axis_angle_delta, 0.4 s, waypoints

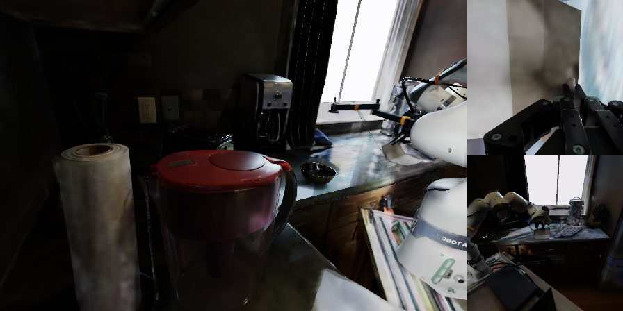R 733 -72 69, 32 43 -85, 51 68 53, 9. Camera -600 336 403, 88 31 -37, 35 -94 4

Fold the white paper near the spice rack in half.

position: 0.2 0.1 -0.3; rotation: 0.85 0.46 0.26 0.3; gripper: 0.0
